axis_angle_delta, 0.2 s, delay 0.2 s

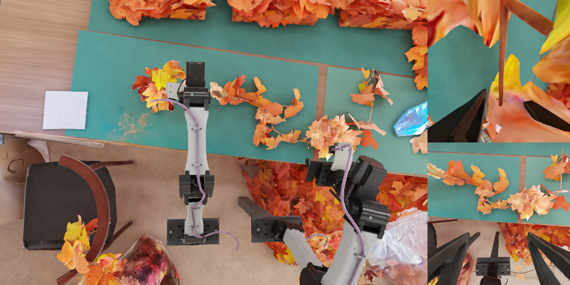R 275 -222 304, 46 -1 -89, -3 -100 -1, 90. L 528 174 133, 30 0 -95, 95 -7 30, 43. Camera 295 197 1098, 5 -10 -99, 0 -100 10

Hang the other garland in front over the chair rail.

right position: 0.0 0.0 0.0
left position: -1.7 0.8 11.0; rotation: 0.03 -1.00 -0.04 9.3; gripper: 3.8
